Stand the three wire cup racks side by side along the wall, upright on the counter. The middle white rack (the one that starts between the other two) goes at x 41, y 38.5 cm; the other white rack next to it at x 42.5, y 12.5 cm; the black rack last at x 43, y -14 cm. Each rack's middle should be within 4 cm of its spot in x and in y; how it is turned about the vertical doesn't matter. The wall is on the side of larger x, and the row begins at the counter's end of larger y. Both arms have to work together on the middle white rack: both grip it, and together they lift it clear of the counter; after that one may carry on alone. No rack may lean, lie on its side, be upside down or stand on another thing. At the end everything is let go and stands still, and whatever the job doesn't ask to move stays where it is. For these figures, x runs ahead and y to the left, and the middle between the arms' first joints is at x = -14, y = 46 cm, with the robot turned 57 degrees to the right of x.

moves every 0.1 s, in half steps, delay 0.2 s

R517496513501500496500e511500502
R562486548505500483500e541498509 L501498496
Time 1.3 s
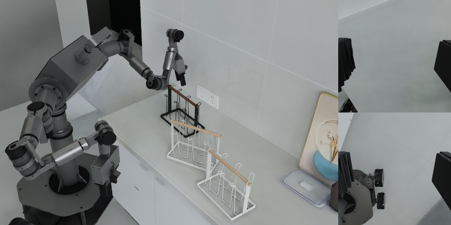C534 R439785524499600498466498406072e386723487 L517783736521598494529488405072e490767703

R611472596511500471500e580496520 L500498494
R640456647519498464500e611496537
R644440693529496462500e626498555
R624426727538494463500e629500569
R590416740542492470500e618504579
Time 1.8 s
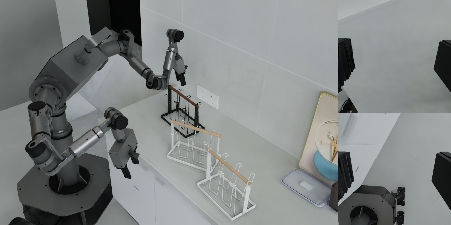C534 R469775556527595513469521407072e405723494 L517783736521598494529488405072e490767703

R553418723543492478500e599504579
R523430677536492487500e570506566
R506456606521494494500e541504543
R499484539508498499500e514502514
R498498505
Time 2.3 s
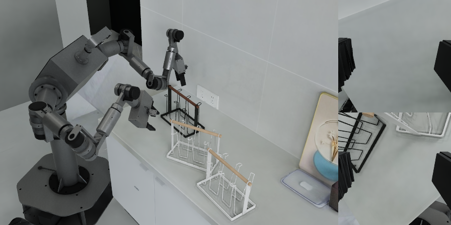C534 R483756607542579545481556419072e428723511 L517782736521598494529488405072e490767703

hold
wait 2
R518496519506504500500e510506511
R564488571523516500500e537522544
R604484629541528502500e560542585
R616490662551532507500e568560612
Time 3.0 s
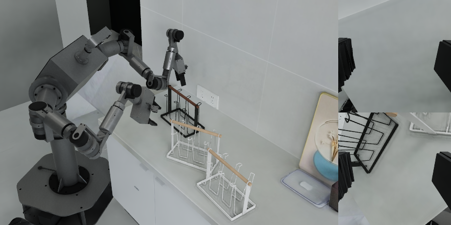C534 R490754615545574549476563426072e433727518 L517782736521598494529488405072e490767703

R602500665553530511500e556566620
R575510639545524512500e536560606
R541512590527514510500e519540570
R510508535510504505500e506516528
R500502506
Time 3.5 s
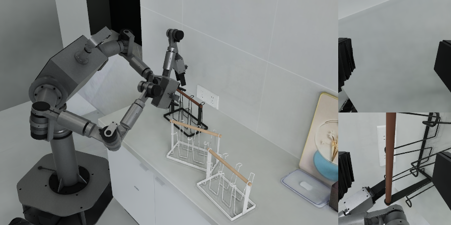C534 R514754652554555564456583466072e445739541 L517782736521598494529488405072e490767703

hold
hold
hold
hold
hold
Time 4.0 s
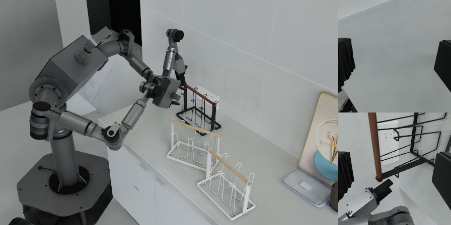C534 R514754652554554564455583467072e446741544 L517782736521598494529488405072e490767703

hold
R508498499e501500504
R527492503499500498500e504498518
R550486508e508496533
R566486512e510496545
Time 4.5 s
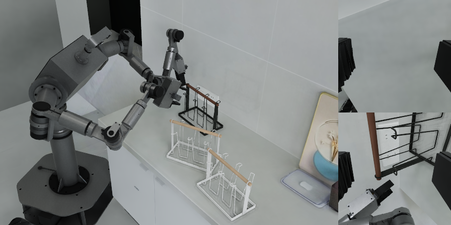C534 R517753652554554564456583467072e446740547 L517782736521598494529488405072e490767703

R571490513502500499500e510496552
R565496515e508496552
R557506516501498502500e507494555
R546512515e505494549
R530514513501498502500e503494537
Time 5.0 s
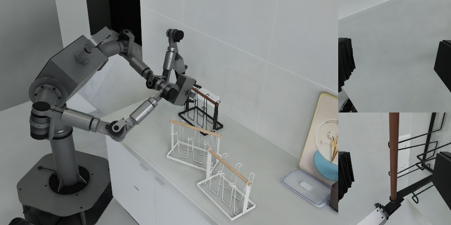C534 R535752655554554565456584467072e448739558 L517782736521598494529488405072e490767703

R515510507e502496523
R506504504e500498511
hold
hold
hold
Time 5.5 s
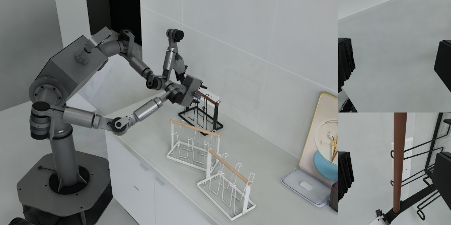C534 R540754657553554565456583467072e449739565 L517782736521598494529488405072e490767703

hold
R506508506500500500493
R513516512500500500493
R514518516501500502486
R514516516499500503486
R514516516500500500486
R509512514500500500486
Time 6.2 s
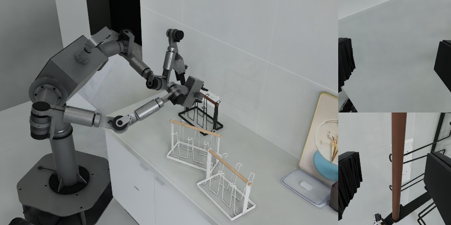C534 R543758660553555565455583466054e449738569 L517782736521598494529488405072e490767703

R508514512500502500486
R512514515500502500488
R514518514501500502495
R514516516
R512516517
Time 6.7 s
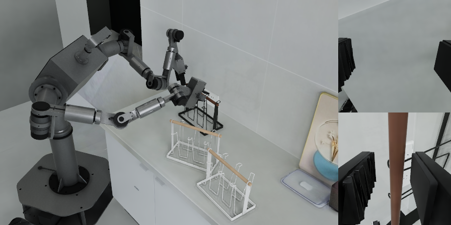C534 R546762663553555565455583467031e448737576 L517782736521598494529488405072e490767703

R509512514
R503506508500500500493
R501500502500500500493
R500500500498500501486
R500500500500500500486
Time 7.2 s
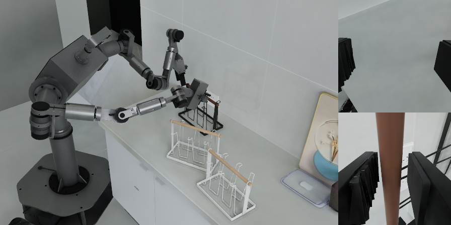C534 R548764666553555565455583467025e447735581 L517782736521598494529488405072e490767703

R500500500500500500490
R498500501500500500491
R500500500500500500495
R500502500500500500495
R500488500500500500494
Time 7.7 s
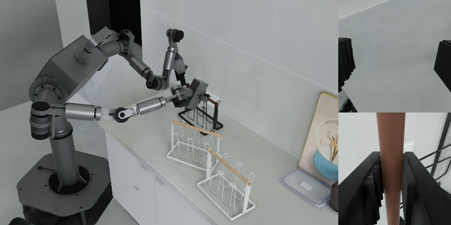C534 R548764666553555565455583467014e447734582 L517782736521598494529488405072e490767703

R500476500
R502470499
R500470500
R500470500
R501470502
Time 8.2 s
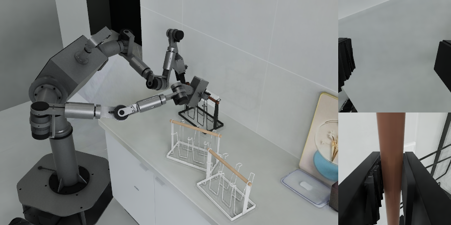C534 R548760666553555564455583466014e447731582 L517782736521598494529488405072e490767703

R501470502
R500470500
R500480500
R500494500
hold
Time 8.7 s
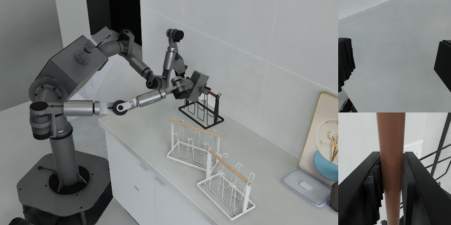C534 R548753666553555564455583466014e447727583 L517782736521598494529488405072e490767703

hold
hold
hold
R500500500500502500490e501506496
R499502498500506500490e503518490
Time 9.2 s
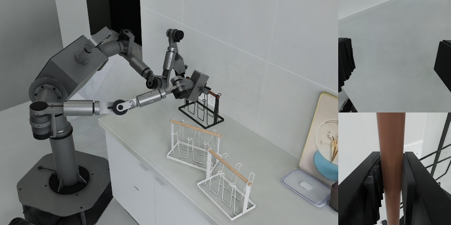C534 R548753666553555564455583466014e447727583 L517782736521598494529488405072e490767703

R495502493500512500490e504530482
R494502489500516500490e503536480
R498498488499514498490e501532485
R499498492501510497490e501520491
Re500510494
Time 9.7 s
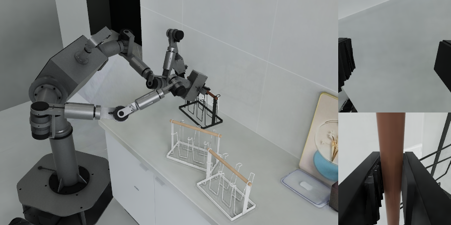C534 R548753664560556558451582471014e448733580 L517782736521598494529488405072e490767703

hold
hold
hold
hold
L506492494497504497500e500490494
L518470472492514488500e499462473
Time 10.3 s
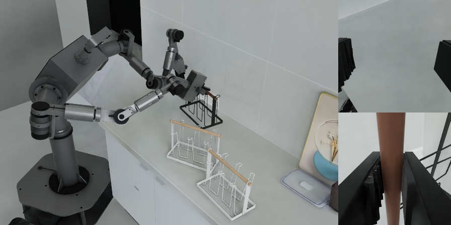C534 R548753664561555557452583472014e448735579 L517782736521598494529488405072e490764701

L532440446485524476500e494426449
L539412426479532465500e487394435
L539388418479536459500e476372432
L531372421480538456500e465360438
L522368432484536455500e457362452
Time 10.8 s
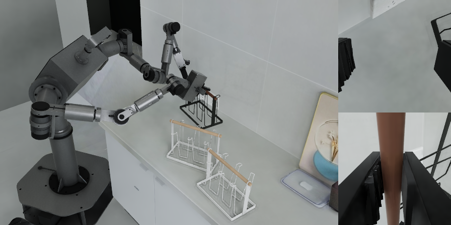C534 R548753664561555557452583472014e448735579 L526764721541588474500471404072e487745691

L513380447487528458500e452382466
L505404460490522465500e456410478
L500440477494512479500e471446489
L499478492497504492500e488480496
hold
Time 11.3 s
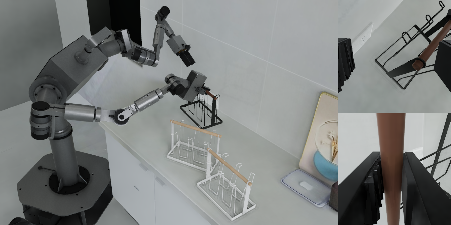C534 R548753664561555557452583472014e448735579 L529737709558567454466468411072e478719682

hold
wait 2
L502500493506508498500e499504498
L506506470517530489500e499516498
L510516445527552482500e501530496
L507524432531566480500e501536496
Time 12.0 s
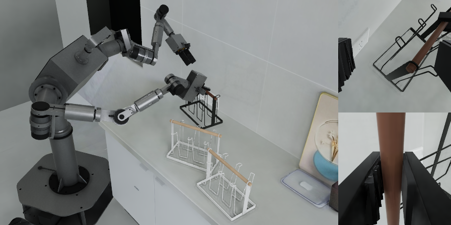C534 R548753663561555557452583472014e448735579 L530737706556567452455475414072e477718681

L501530427529570481500e501536497
L497530439524562483500e499532498
L497522461513538489500e499520498
L499508485503512497500e499508498
hold
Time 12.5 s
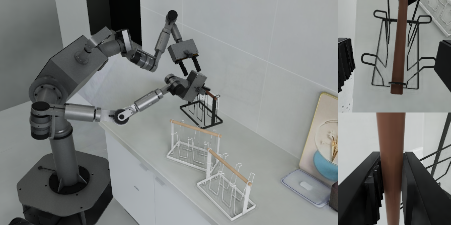C534 R548753663561555557452583472014e448735579 L531743689538572442414503449072e476726680

hold
hold
hold
L502510495500502500493
L504520488500502500493
L506524487501502502486
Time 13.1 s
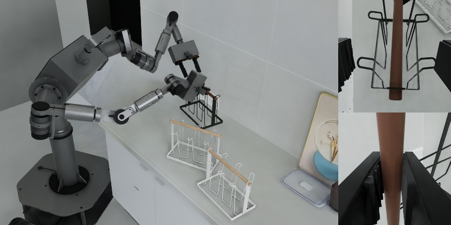C534 R548753663561555557452583472014e448735579 L531744688537572441413503450067e476728680

L506524487501502502486
L505516490500502500486e503530503
L503516490500502500486e504534505
L507524491502500499486
L506524487502502499487
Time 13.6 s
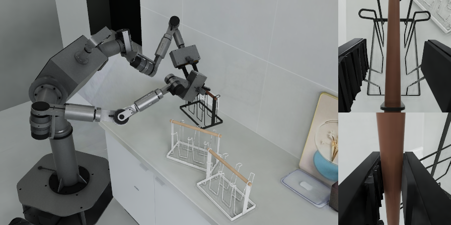C534 R548753663561555557452583472014e448735579 L532750685535572440412503452043e475733680

L505524485500504500494
L503516490e504528505
L501506497500500500493e506522506
L503502503502500499493
L500500500501500502486
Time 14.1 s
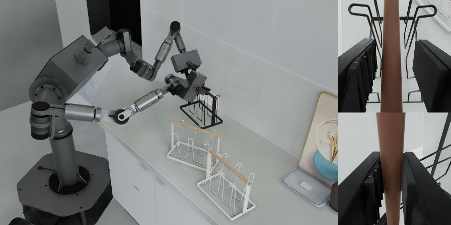C534 R548753663561555557452583472014e448735579 L534754682534572440412504454028e474739680

L500500500500498500486
L500500500500500500489
L500500500500500500491
L500500500502500499492
L500500500500502500495
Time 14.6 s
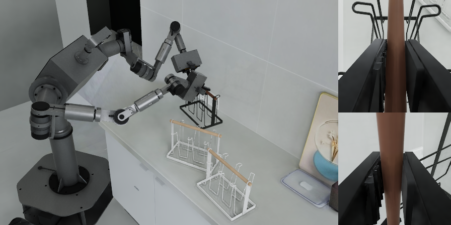C534 R548753664561555557451583473014e448735579 L534754683535572441412503452014e475739680

L500500500500500500495
R500500500498500501524
R500500500500500500524
R500498500500500500507
hold
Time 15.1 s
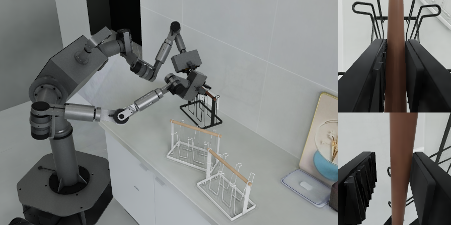C534 R548751664562554557452584473038e448734579 L533755683534573441412503453014e475739680

hold
hold
R493496492
R485490486
R484488485
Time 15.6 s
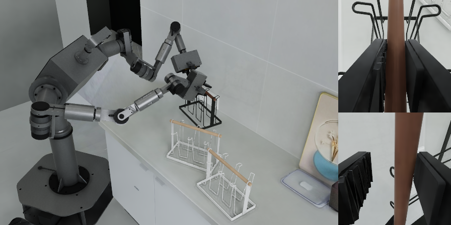C534 R547752663561555557451583473038e448735577 L533755683534573441412503453014e475740680

R486486484 Le509516507
R488488485 Le512520510
R489490487
R488492490
R490492491
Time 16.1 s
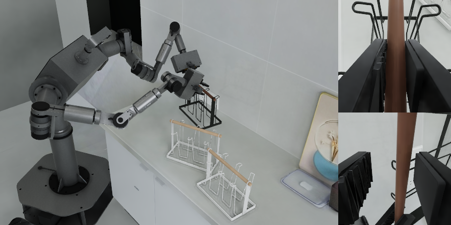C534 R543748659561554557452583473038e449736572 L533755683534573441412503453014e476742681

R493492492
R493494492 Le512520510
R494492496 L500498500e513520512
R497490497
R497492497 L500496500
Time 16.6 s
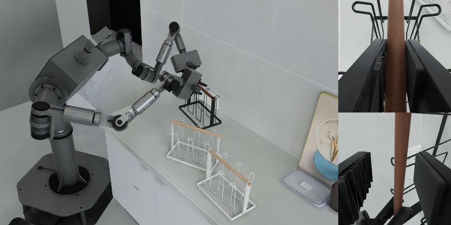C534 R541746657561554557452583473038e449736569 L533754682534573441412503453014e477743682

R497492497 L500496500
R497492497 L500496500
R499492496 L497496499
R499494498 Le512518510
R497494499 L500498500e515520514
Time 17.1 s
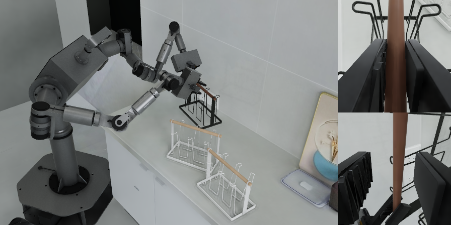C534 R540745656561555557451583473038e449736568 L533754683534573441412503453014e477743682

R497494499
R499494498 L500498500
R499496498
R497496499 L500498500
R497494499 L498498501
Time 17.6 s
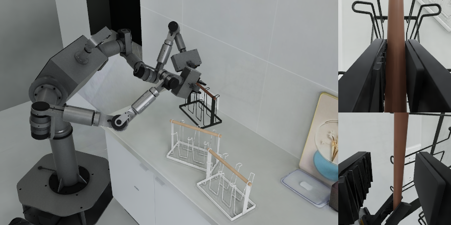C534 R540744656561555557451583472038e449735567 L533753682534573441412503453014e479745684

R499494498
R499496498 L500498500e510514511
R497496499 Le512514510
R497496499 L501498502
R499494498
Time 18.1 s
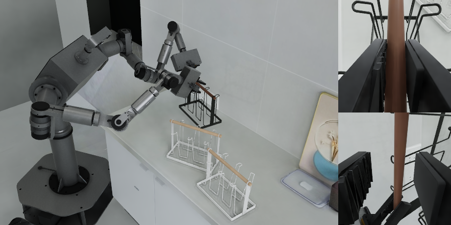C534 R539743655561555557451583472038e449735567 L533753682534573441412503453014e480746685

R500496500
hold
hold
hold
hold
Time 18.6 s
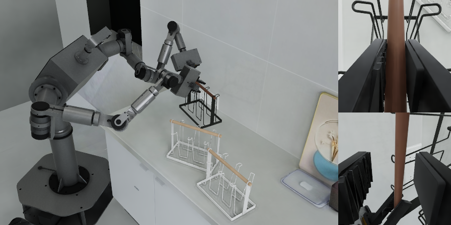C534 R539742655561555557452583472038e449735567 L533752682534573441412503453014e480746685

hold
hold
R501500480497500497500e501500485
R507498430484500491500e499496449
R509502365469500486500e495490408
R501506319460500484500e483486376
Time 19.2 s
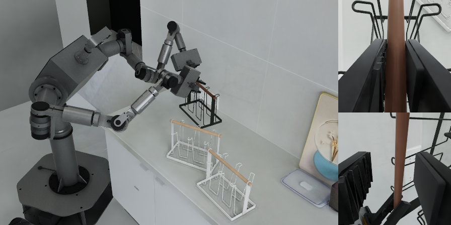C534 R539742649563556554454583468038e448734559 L533752682534573441412503453014e480746685

R488518294455500486500e469482360
R469528294452500492500e454482361
R455532310456500497500e448482378
R455528350463500498500e451486405
R471520408478502499500e468490446
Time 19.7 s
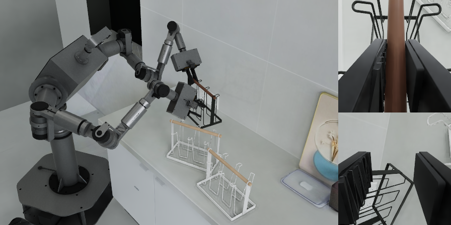C534 R533748597568567530463566435038e442730531 L533752682534573441412503453014e480746685

R489506468494500500500e487496481
R498502494
hold
hold
hold
